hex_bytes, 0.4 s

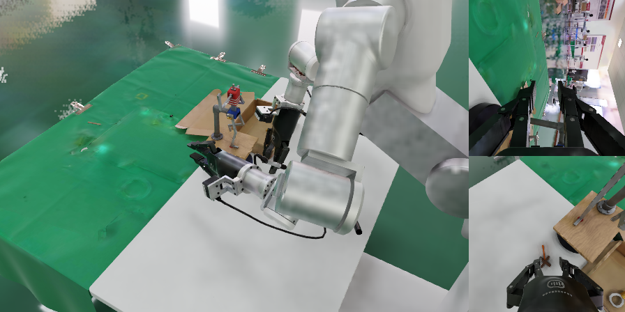R 116 961 986, -23 96 -15, -34 7 94, 52. L -112 806 888, -63 27 73, -16 -96 22, 30. Camera 1033, 0 68 73, 100 0 0

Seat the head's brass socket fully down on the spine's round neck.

6DDA936EE7A37A6A5C8A2800800800800800800BFB
